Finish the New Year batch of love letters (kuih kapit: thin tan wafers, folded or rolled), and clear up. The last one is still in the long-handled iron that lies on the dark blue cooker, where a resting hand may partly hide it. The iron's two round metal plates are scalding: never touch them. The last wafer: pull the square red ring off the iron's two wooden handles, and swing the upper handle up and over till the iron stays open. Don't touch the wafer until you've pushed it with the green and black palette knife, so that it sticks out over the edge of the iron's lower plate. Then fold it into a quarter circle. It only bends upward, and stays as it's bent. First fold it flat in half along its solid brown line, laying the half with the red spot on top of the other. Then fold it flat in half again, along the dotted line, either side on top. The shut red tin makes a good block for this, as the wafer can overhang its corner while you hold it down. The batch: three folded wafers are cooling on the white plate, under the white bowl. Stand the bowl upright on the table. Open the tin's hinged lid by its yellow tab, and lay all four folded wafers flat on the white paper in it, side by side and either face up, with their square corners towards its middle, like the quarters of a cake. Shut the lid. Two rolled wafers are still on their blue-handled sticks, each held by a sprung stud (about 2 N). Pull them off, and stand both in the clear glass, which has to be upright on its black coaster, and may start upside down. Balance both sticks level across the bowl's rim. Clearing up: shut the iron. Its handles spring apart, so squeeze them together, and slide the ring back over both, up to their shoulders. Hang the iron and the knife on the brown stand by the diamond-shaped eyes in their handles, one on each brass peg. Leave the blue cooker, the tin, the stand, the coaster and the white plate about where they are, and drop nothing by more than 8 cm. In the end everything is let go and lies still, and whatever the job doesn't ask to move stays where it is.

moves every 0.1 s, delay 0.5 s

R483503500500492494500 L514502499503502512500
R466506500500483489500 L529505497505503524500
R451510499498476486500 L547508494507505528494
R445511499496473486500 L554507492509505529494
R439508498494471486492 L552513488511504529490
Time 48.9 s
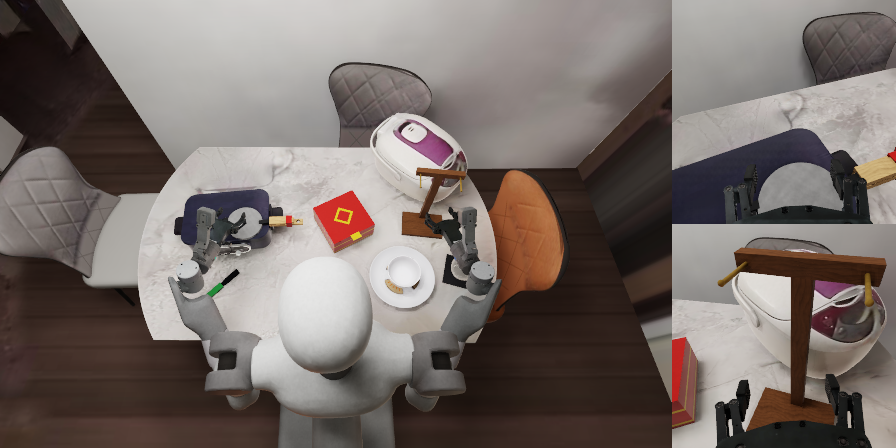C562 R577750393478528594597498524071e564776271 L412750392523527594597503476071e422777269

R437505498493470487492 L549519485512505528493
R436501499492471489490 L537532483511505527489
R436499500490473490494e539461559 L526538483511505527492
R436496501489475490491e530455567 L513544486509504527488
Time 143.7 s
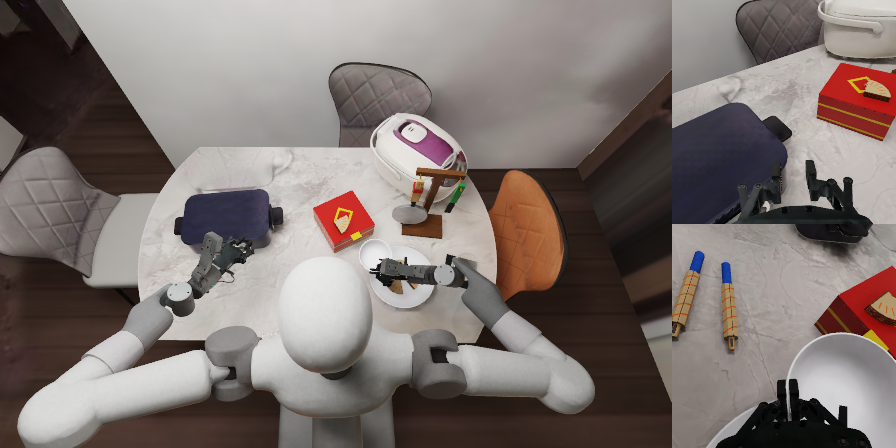C562 R516779354423559525510472596003e616729276 L425754368547534582587500451023e373686254

R433504503492501496498
R435513507493502496498
R449525511495503496498
R461531514498504497498
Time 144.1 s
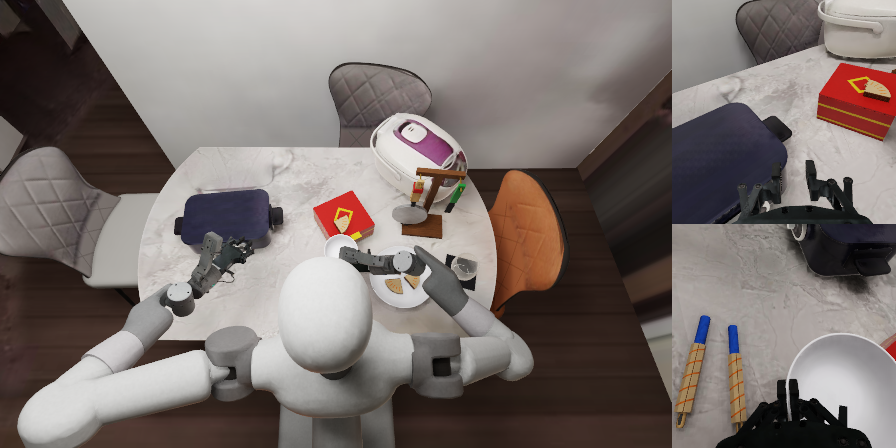C562 R488772354424563519508481598003e599751295 L425754368547534582587500451023e373686254

R479531512500505497498
R488526505502504499498
R495525501
R498525497
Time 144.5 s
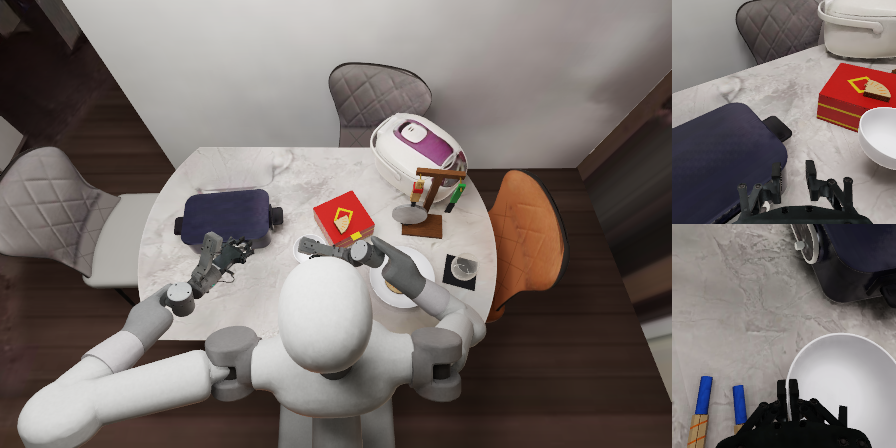C562 R466776357428568515511490599003e580759311 L425754368547534582587500451023e373686254

R500518498
R500511499
R500505500
R500502500
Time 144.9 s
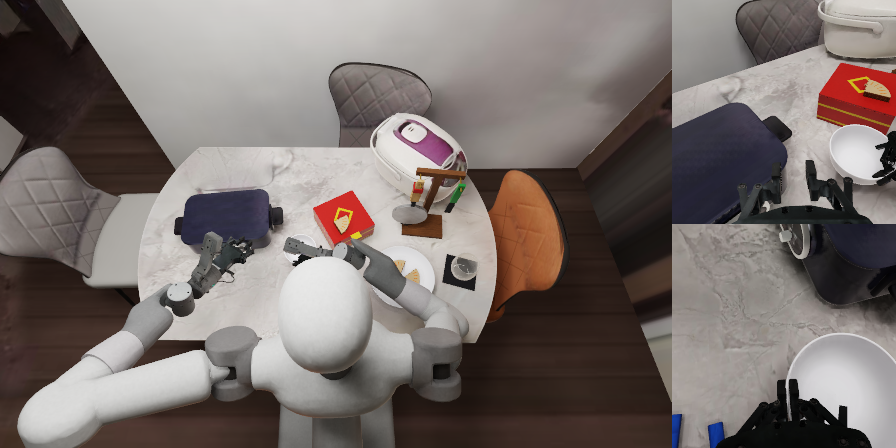C562 R458787362431570520517489598003e571763312 L425754368547534582587500451023e373686254

hold
hold
R499500499500500500524 L513503508508500499500
R499500499500500500524 L526506516516500498500
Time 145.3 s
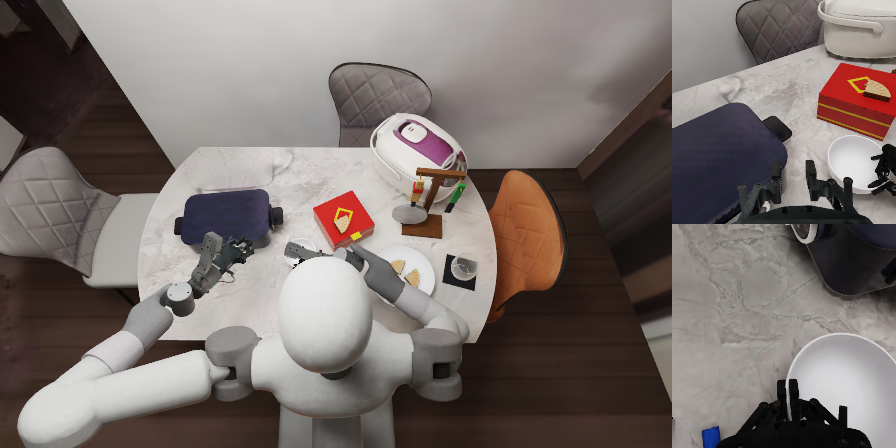C562 R458793362431570520517489598003e571765309 L425754368547534582587500451023e373686254

R509489496500500500519 L541511521520503505500
R520479494500500500505 L546512526523506513500
R531471492499493500500 L556515517521508517500
R537469491497486500500 L560521506518506521500
R546462502499485499510 L563522495516505522500
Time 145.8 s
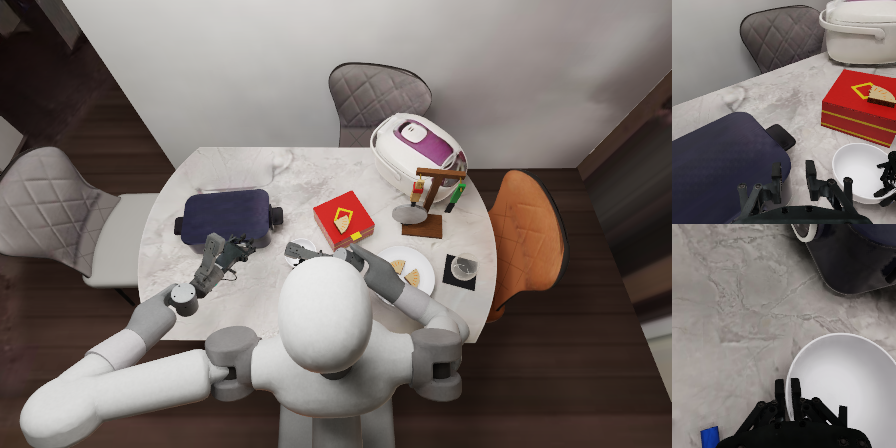C562 R458794362431570520517489598014e572764309 L428754371546527585587505451023e371690258

R550459507500486499510 L563523490514505521500
R548456517501488498514 L564523487512505521500
R545456525501489497509 L564524487512504522500
R538458538503490497515 L563524488513504523500e529555524
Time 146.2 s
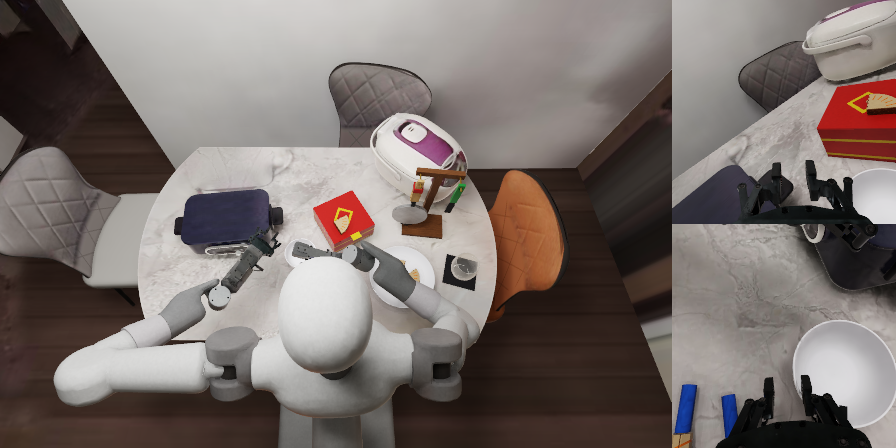C562 R467786357430570512509492599025e580760310 L448759379550509586578539451023e368711274

R531461547503490496511e501453530 L562525489514504524500e535553523
R519477555503489494519e489442539 L556524499514503524500
R510490564504489492514 L554523505514504525500
R500515553503489488510 L544515510511504518500
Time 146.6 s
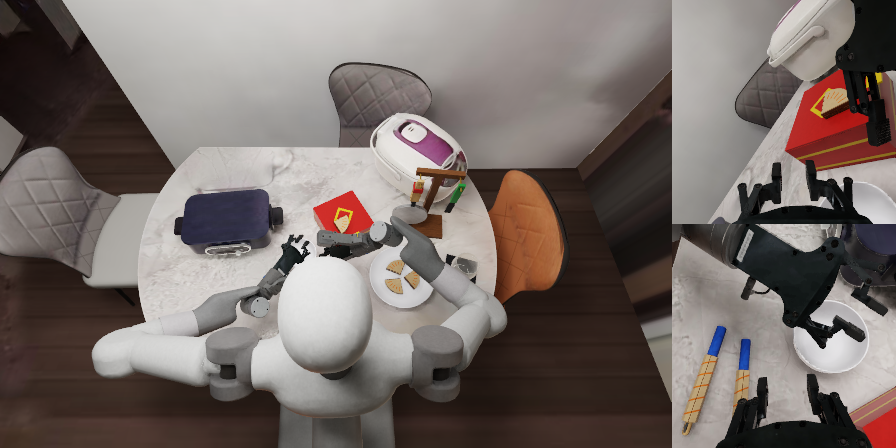C562 R485770359430572496488494599039e593744316 L472768375552507585555573460023e373731287

R495532542503490486500 L536510508506504510500
R499534527501491485500 L518505505503502505500
R507525520499493485500 L507500501
R508511513500497490500
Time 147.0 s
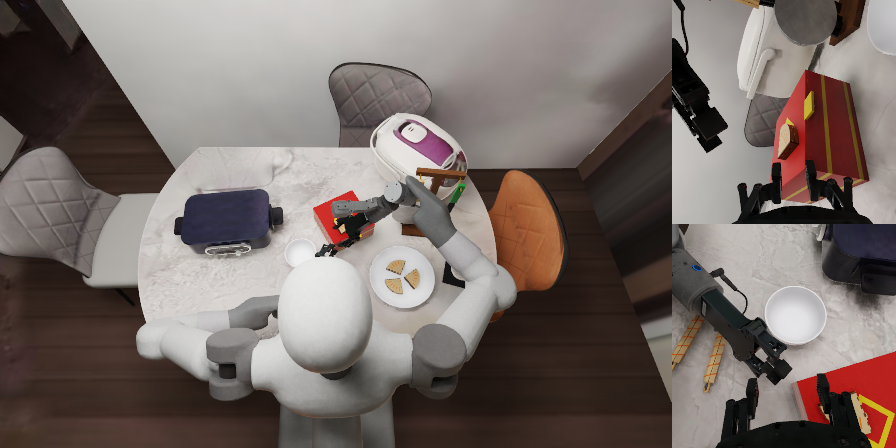C562 R496758380437576485468492595062e589723330 L498780374553508584517596479023e388750299

R506503507501500495500
hold
hold
hold
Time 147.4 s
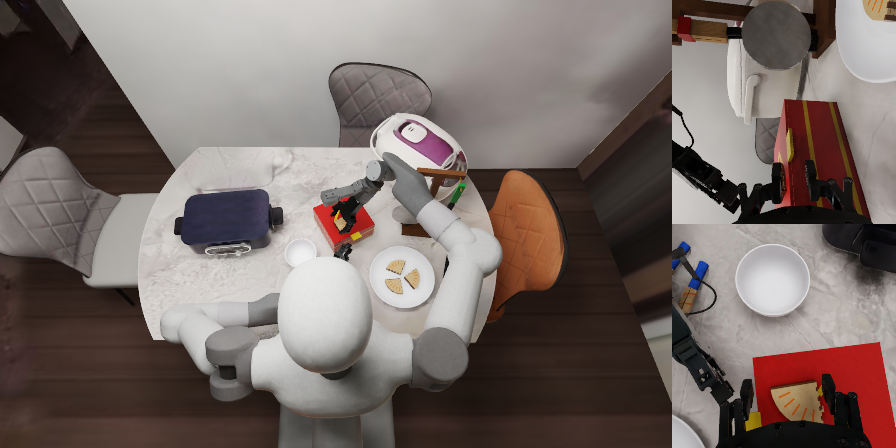C562 R495769392452585479456497590065e577708341 L507782375555509583508598484023e396754307

hold
R500509501500496500500 L505501509
R501517503500493500500 L511501517
R502521502500495499500 L513501522
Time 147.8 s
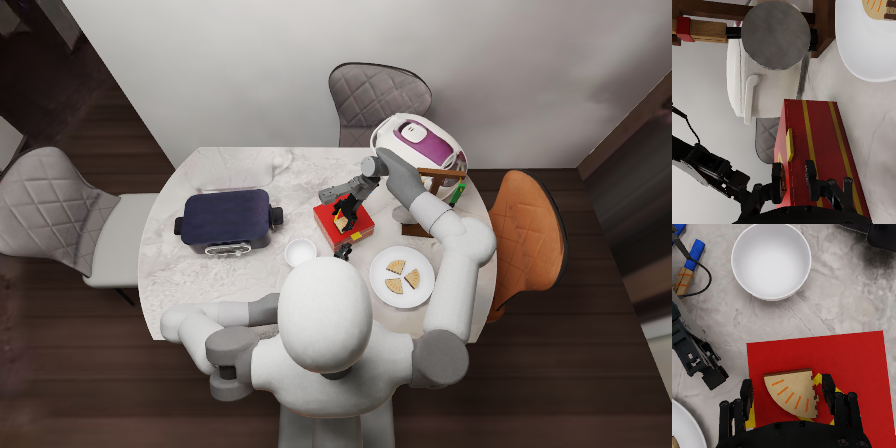C562 R497770394458588479455500589065e571702343 L507782375555509583508598484023e396754307

R502521501 L513501523
R500517499 L510501518
R500513499e496496501 L507499513
R500506500500500500484e496491501 L503500506
R502501502501500499484 L500500503
R501499501501500500489
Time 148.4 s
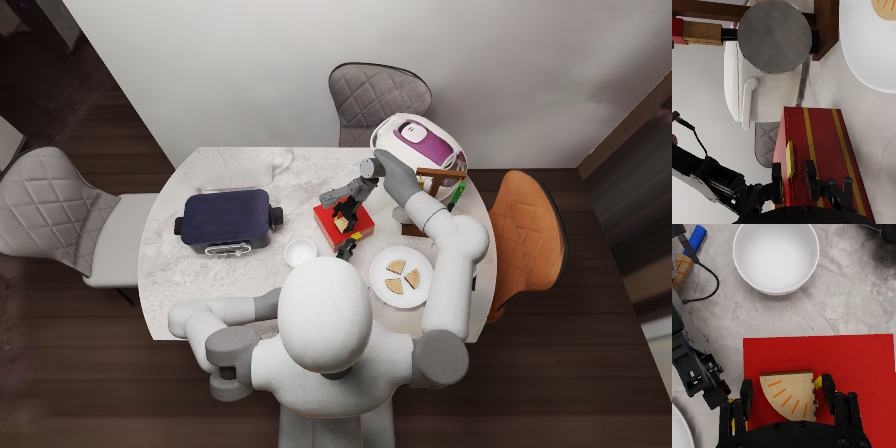C562 R497776395460588476449500586065e567703344 L511783381555509583508598484023e400755310

R500500500500500500495
R500500500500500500495e497494500
R500500500500500500495e497494500
R501500501501499499505
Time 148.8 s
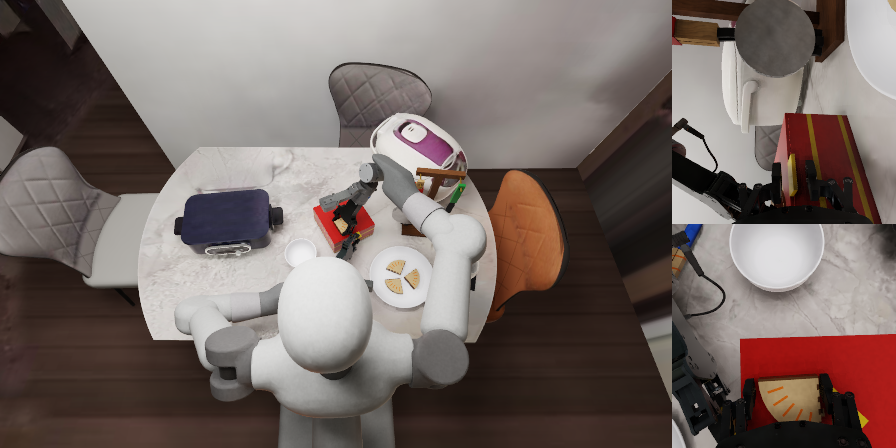C562 R497780395460588476449500586057e566703345 L514783385555509583508598485023e403755313

hold
hold
hold
hold
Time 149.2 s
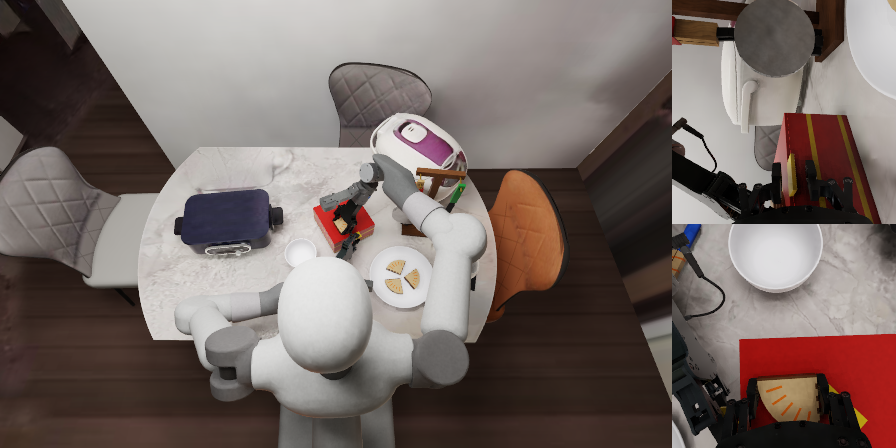C562 R497780395459588476450500586054e565701345 L514783386555509583508598484023e403755313

R500486500500501500500
R500471500500502500500
R500466498501515499500
R500469496501527497500
R507468485499530501500
R510466477498529506500
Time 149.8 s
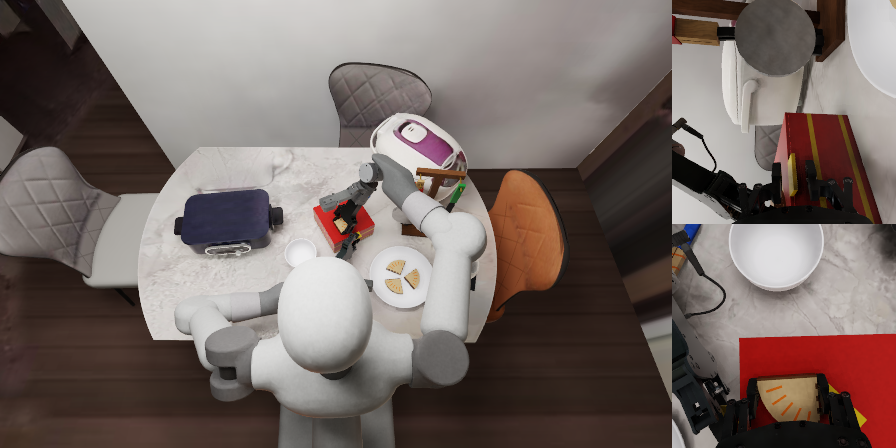C562 R497779395460589476449500586054e567699344 L514783386555509583508598485023e403755313

R522474472497526510500
R528482469497522513500
R536497475498519512500
R539508480500515510500
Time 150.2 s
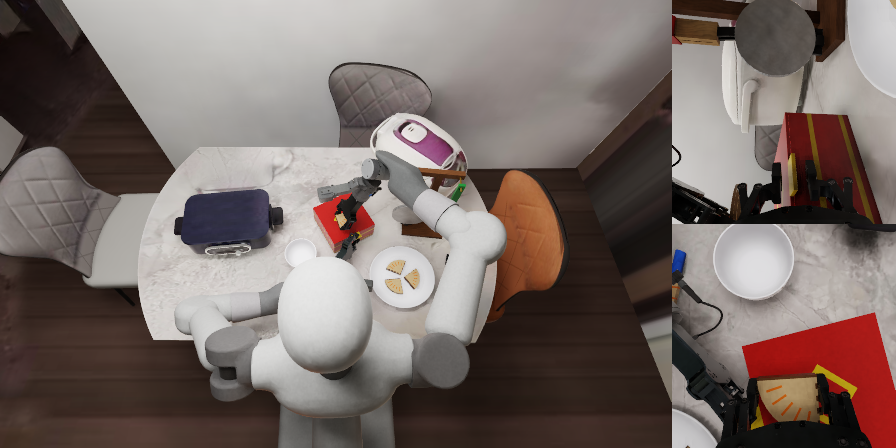C562 R498767393456589490480501598054e579692338 L514783386555509583508598485023e403755313

R540518489500511504500 L500495500498500498500
R540523497501508499500 L500490500495500497500
R536519501500505489500 L500478501491501494500
R532514499498503481500e498497503 L499469504488500492500
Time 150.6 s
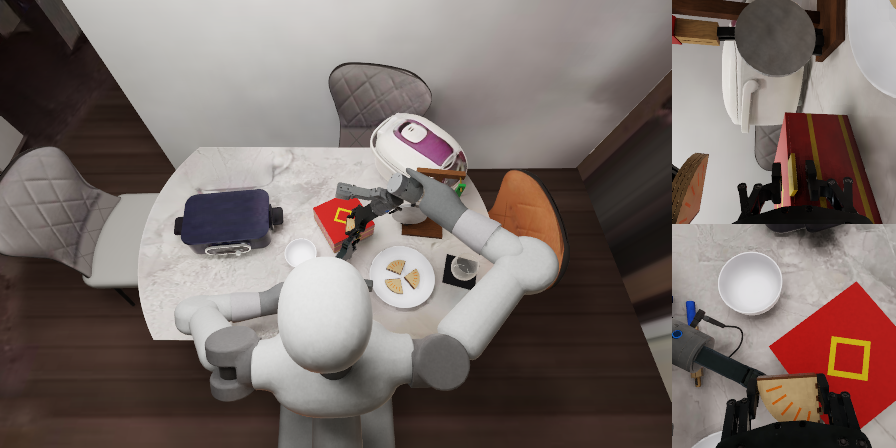C562 R507759384443582503511503599054e599692325 L514783386555509583508598485023e403755313

R515503500499500487500e496498506 L496457509484500490500
L494450513482500488500
L489444520481499487500
L487446524480499486500
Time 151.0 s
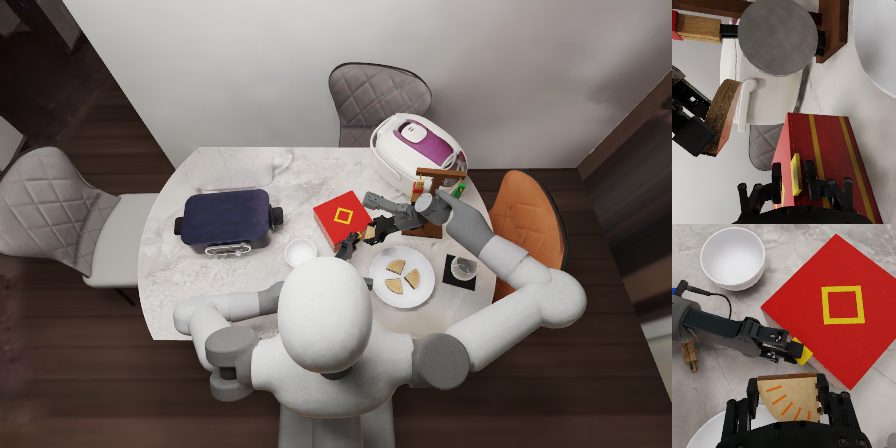C562 R525768380445583513527502596054e611697311 L513780386556514582512596476023e401754313

R488503506500508500500 L482447532480499486500e498489508
R476506512500516500500 L479452536478499486500e502490511
R469508511500517500500 L475458543477498485500
R470509511500517500500 L474462546477498486500
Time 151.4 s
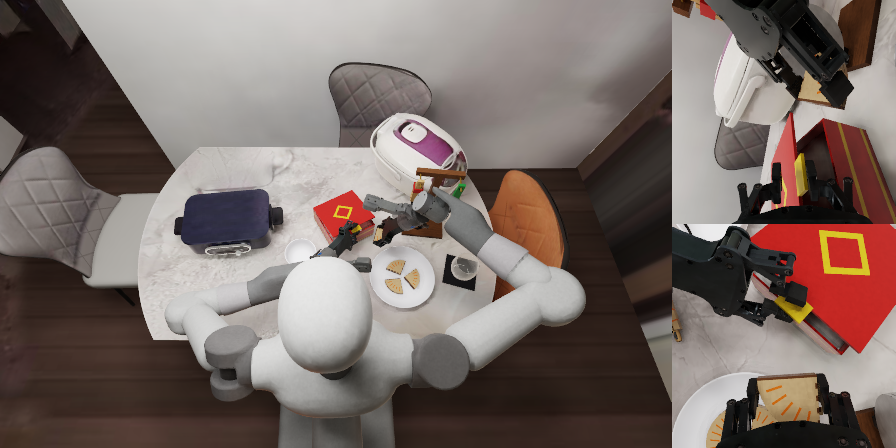C562 R529768380455588513527500596054e610696312 L512767389559527576524584452023e398749315

R470509511499517501500 L472471548478498487500
R469509511499517501500 L472477548478498487500
R470508512500517500500 L473486547479498487500
R470508512500517500500 L474491546479498488500
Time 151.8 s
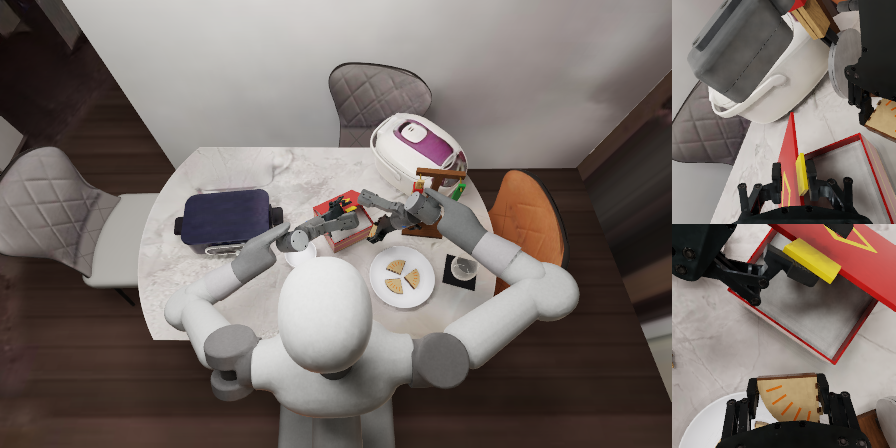C562 R523769385458588520542499591054e608698316 L506750400566540564537556426023e397744319

R470508513500517500500e471500524 L478497539482499490500
R471508513500518500500e468499524 L482499533485499491500
R474506514500517499500 L488501522490499494500
R474506512500515499500 L492501515494499497500
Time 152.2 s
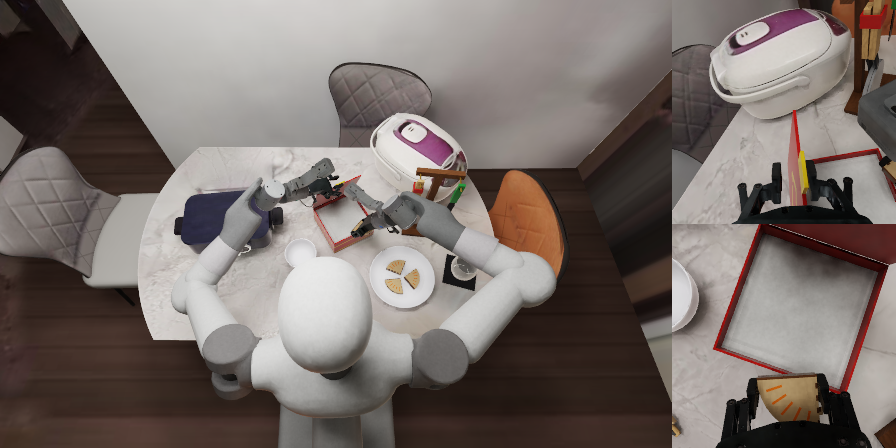C562 R512773391464588530565500576054e601704325 L496741417574546549545520413023e401736327

R485505506500509500500 L497501507497500499500
R495503500e495506503 L500500503
R502502500
hold
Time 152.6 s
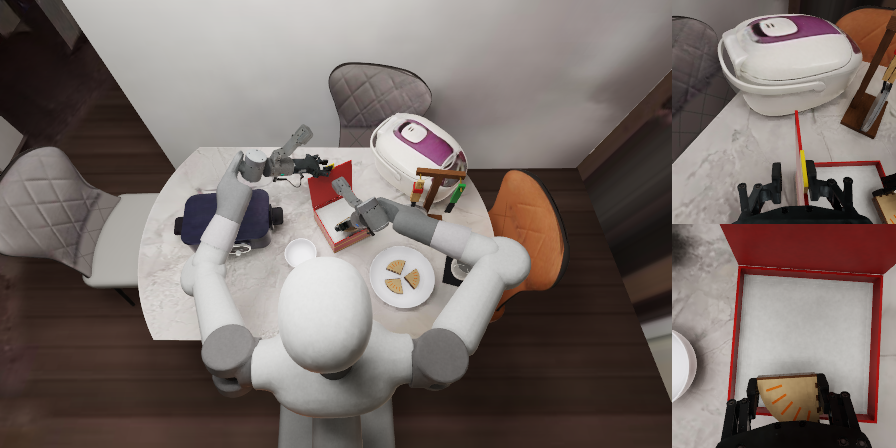C562 R500775397473588539582500557054e590706334 L489740432580547538547491412023e408729335

hold
hold
hold
hold
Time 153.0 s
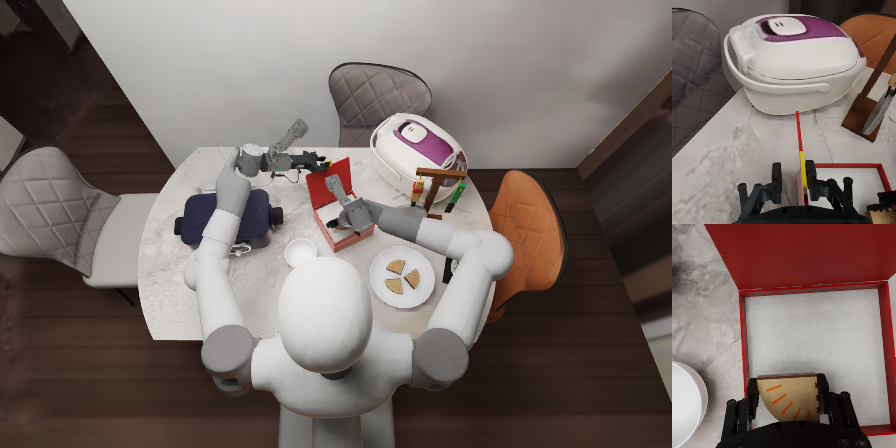C562 R495777399477588541588500548054e583707338 L487740434581546537547487413023e411726337

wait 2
R500507500
R500515500
R499519499
R499518498
R499514499
R500511499e499511499
R499506499500499500514e499509499
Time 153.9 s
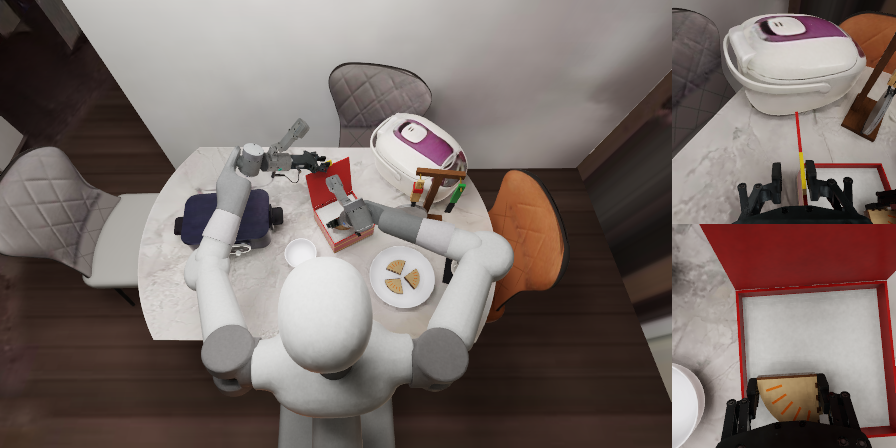C562 R496778399478588542588500547054e583709338 L487740434581547536547487413023e411726337

R499503499499500500505
hold
hold
hold
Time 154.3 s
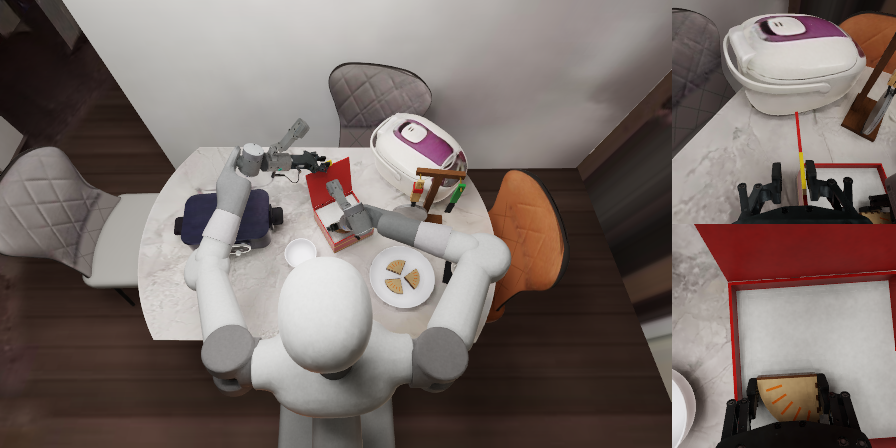C562 R496785399478588542588500547054e582712338 L487740434581547536547487413023e411726337

hold
hold
hold
R500484500
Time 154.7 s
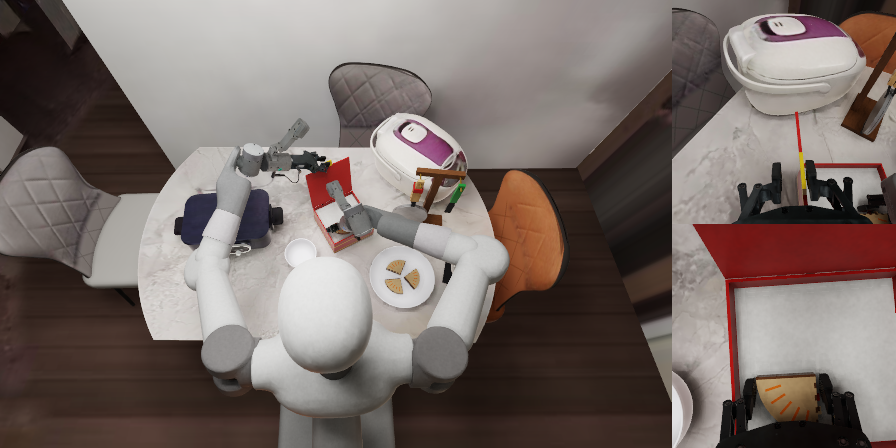C562 R496785399478588541588500547060e582713338 L487740434581547536547487413023e411726337

R500469500
R514468493502489500500
R529478484501479500500
R548496476500481500500e551501464
R554507472500484501500e552505456
R557518466499486500504
R557519466499488500500
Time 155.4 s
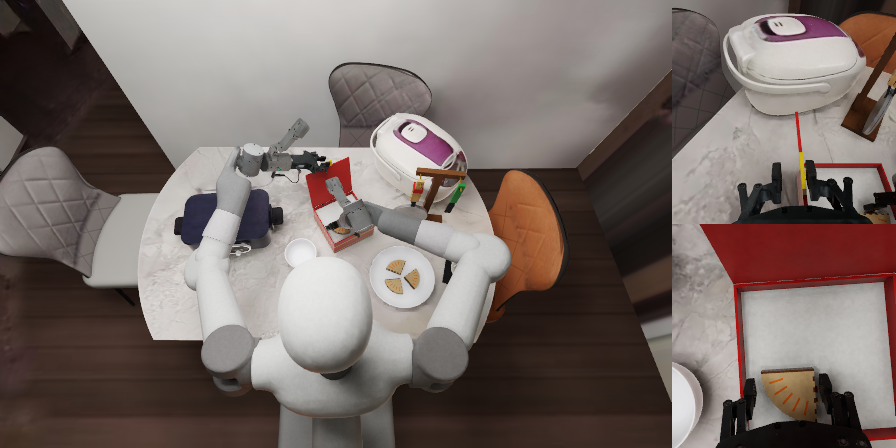C562 R496779398476589540586500551059e585711336 L487740434581547536547487413023e411726337

R556521465498488500505
R557521466499489500500
R555519468499489500500
R552517469499489500500
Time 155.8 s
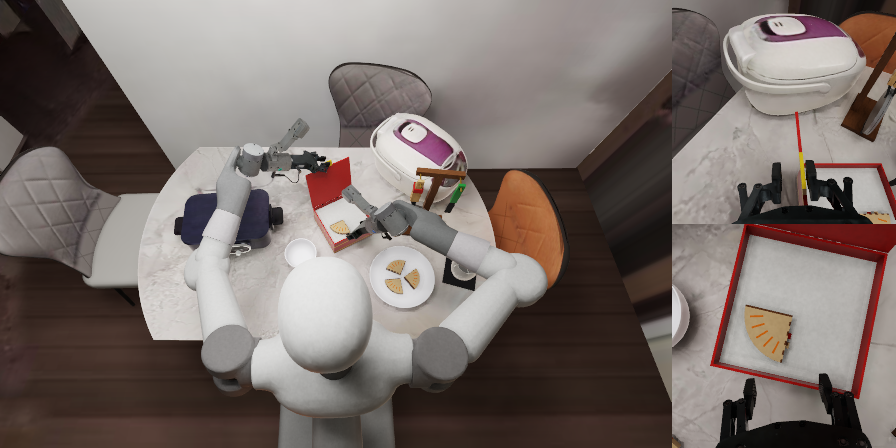C562 R514777388466588534569499572060e602709322 L487740434581547536547487413023e411726337

R542512475499490500500
R533509480499492500500
R517504491500496500500
R506502497
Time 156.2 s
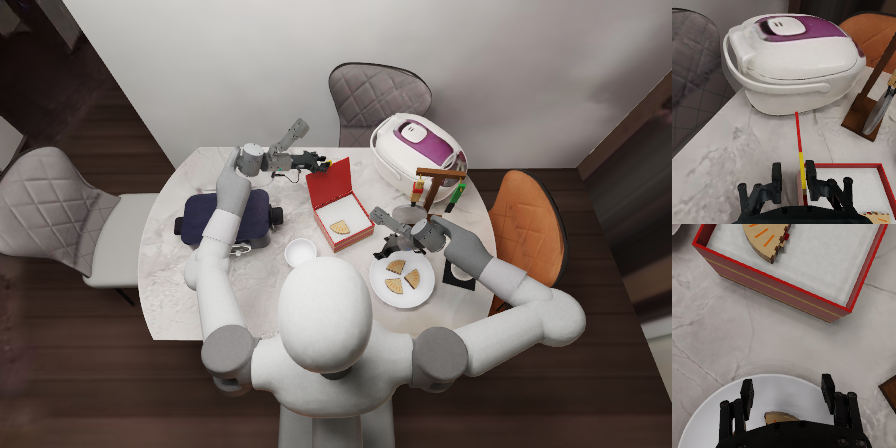C562 R538786373460588525553500585064e616707300 L487740434581547536547487413023e411726337

hold
hold
R500509499
R499518499500498500500
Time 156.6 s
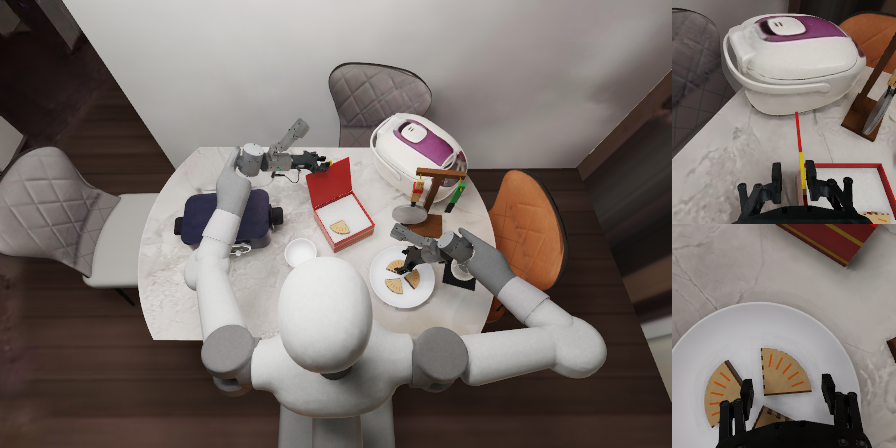C562 R551789366457588520543500590064e620706288 L487740434581547536547487413023e411726337

R500522498
R500522498
R500517499
R500513498
R500506499500500500484
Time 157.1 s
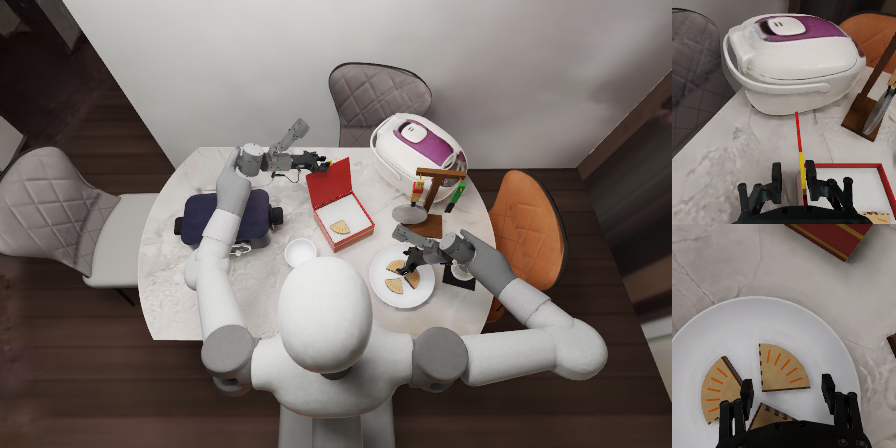C562 R551791366457588520542500591064e620706287 L487740434581547536547487413023e411726337

R500503498500500500484
R500501499500500500489
R500501498499500500495
R500501498499500500495
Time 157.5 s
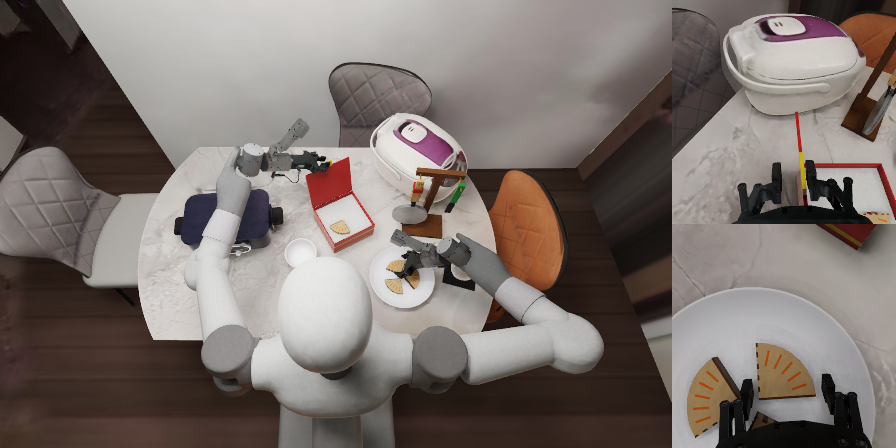C562 R551798366457588520541500591064e620707290 L487740434581547536547487413023e411726337

R501501499499500500495
R501501499500500500505
hold
R500501498
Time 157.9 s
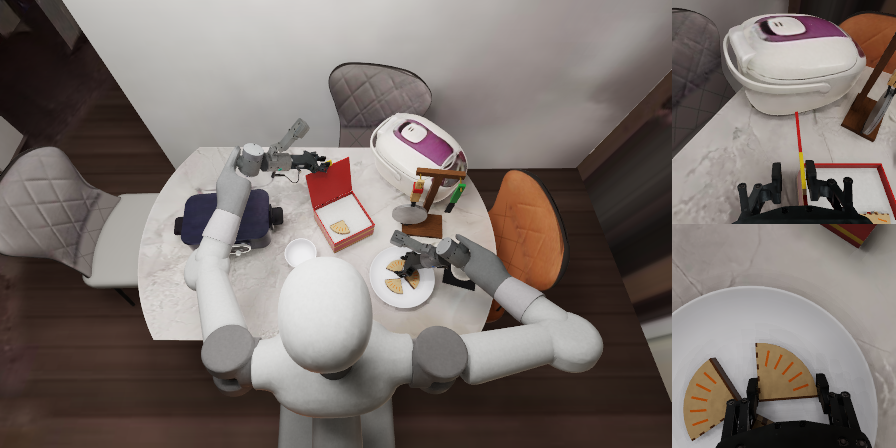C562 R551799366457588520541499591054e619707291 L487740434581547536547487413023e411726337

R500501498
R500501498
hold
hold
hold
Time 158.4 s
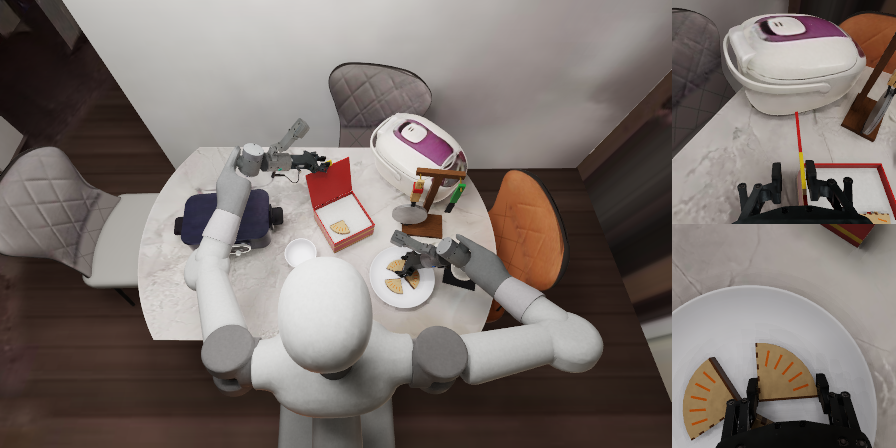C562 R551799366457588520541499591054e620707290 L487740434581547536547487413023e411726337

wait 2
R499485500499502499500
R499469501499504499500
R486454517501509501500
R475450529502514501500
R465453538502512500500
R461458541502510500500
R459464545502510500500
R459469545502510500500
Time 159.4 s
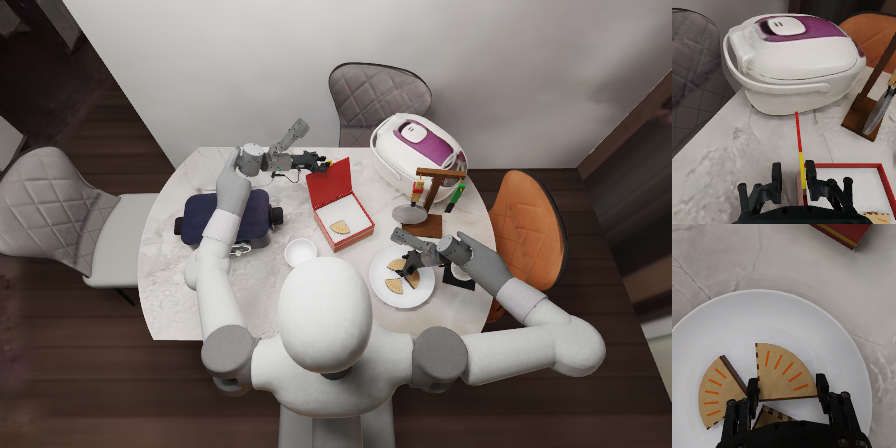C562 R551792365459589520546501589054e619706290 L487740434581547536547487413023e411726337

R456476547501510500500
R455482548501510500500
R454492548501511500500
R454499547500512501500
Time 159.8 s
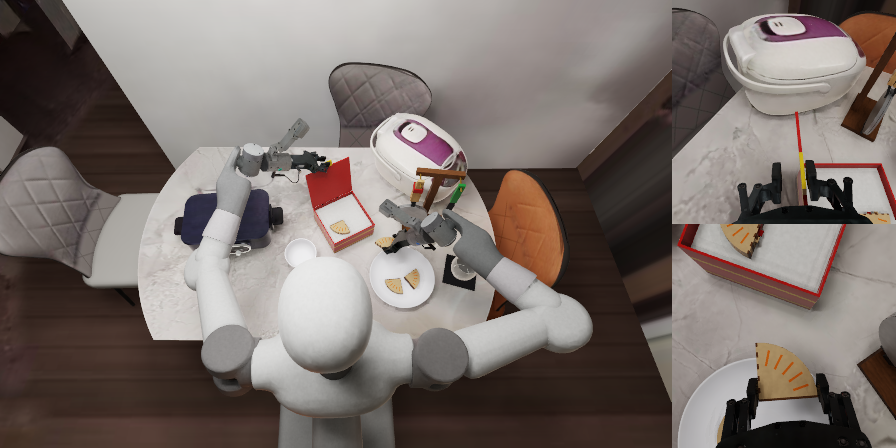C562 R538776380464589528562501578054e615706303 L487740434581547536547487413023e411726337

R460509539500513501500
R467515533500514500500
R481522518500510500500e473502516
R491523507500507500500e486502507
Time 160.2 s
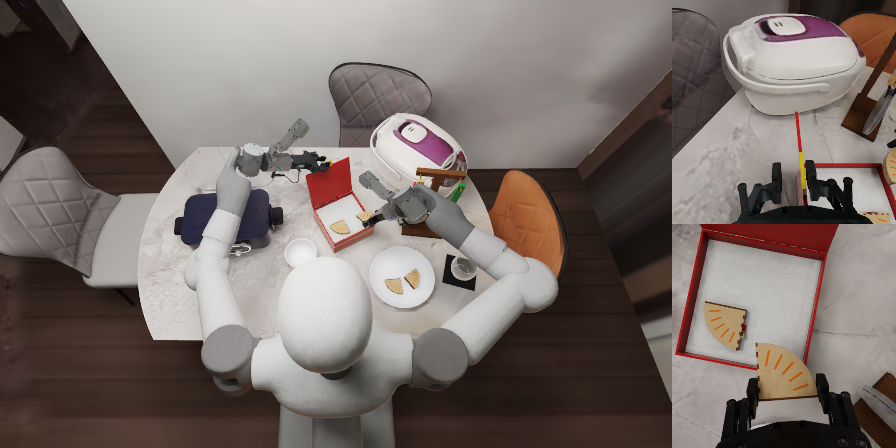C562 R522768399469589535574500567054e602706323 L487740434581547536547487413023e411726337

R499513502500504500500
R498503501
hold
hold
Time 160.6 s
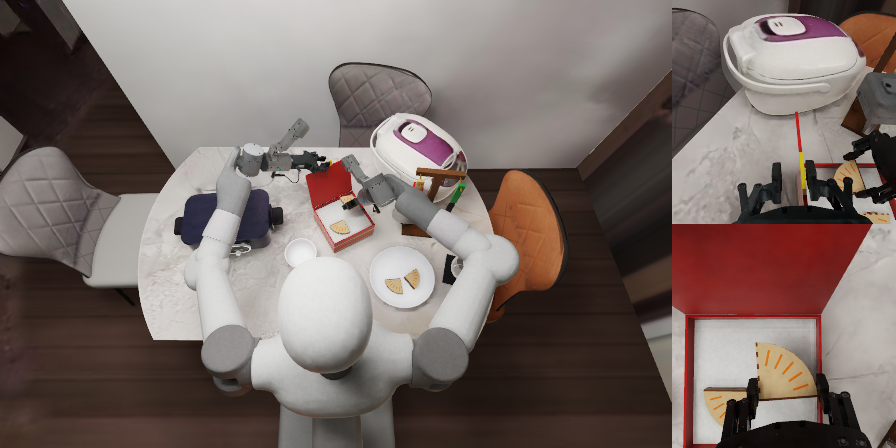C562 R508772414476588540586500552054e586708336 L487740434581547536547487413023e411726337

hold
R499506500
R499514499
R500518498
